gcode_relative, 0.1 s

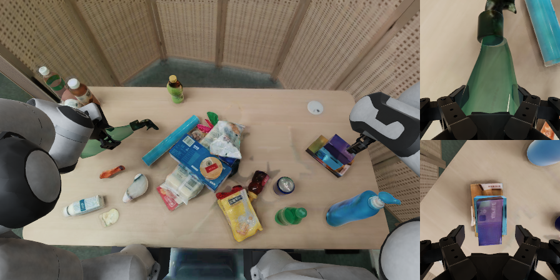R 419 -500 201, 0 -1 -100, -70 72 0, 72. L 461 383 84, 19 -30 -93, -84 -54 1, 63. Camera 119 -13 920, 37 2 -93, 4 -100 0

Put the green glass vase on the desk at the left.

T1 G91 G1 X0.0 Y0.0 Z0.0 A0.0 B0.0 C0.0 S72.1
T2 G91 G1 X-5.0 Y5.5 Z-3.0 A0.1 B0.1 C0.7 S24.0
